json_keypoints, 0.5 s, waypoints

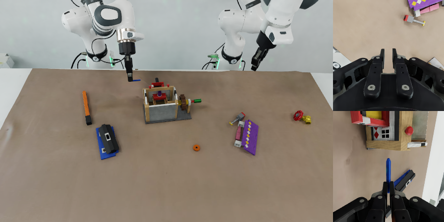R 344 -170 133, 73 9 -68, 67 8 74, 6. L 383 368 251, 0 0 -100, 76 -65 0, 17. Camera 1073 -34 853, -60 3 -80, 2 100 3
{"right": {"points": [256.8, -181.2, 214.2, 335.5, -171.3, 123.2, 353.1, -169.1, 142.5]}, "left": {"points": [383.5, 368.5, 371.4, 397.4, 356.1, 251.4, 368.9, 380.2, 251.4]}}

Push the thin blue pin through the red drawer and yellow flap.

{"right": {"points": [255.3, -169.9, 161.9, 334.6, -159.6, 71.8, 348.5, -157.9, 86.5]}, "left": {"points": [383.5, 368.5, 371.3, 397.4, 356.1, 251.3, 368.9, 380.3, 251.3]}}
